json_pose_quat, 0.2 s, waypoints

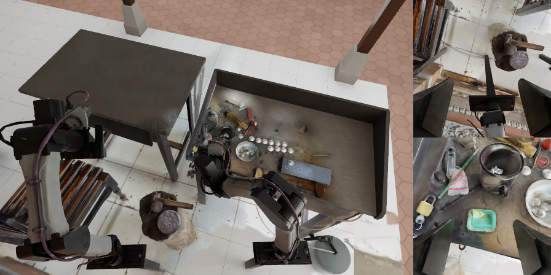R 390 -76 83, 93 -16 -32, -15 -99 6, 79. L 276 347 317, 48 -2 -88, -1 -100 1, 87. Camera -83 -22 987, 52 -1 -85, -2 -100 0
{"right": {"position": [0.390, -0.076, 0.083], "rotation": [0.069, 0.810, -0.041, 0.580], "gripper": 0.079}, "left": {"position": [0.276, 0.347, 0.317], "rotation": [0.007, 0.969, -0.005, 0.248], "gripper": 0.087}}

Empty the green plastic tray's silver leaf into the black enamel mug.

{"right": {"position": [0.381, -0.076, 0.129], "rotation": [0.073, 0.800, -0.066, 0.592], "gripper": 0.080}, "left": {"position": [0.275, 0.347, 0.317]}}
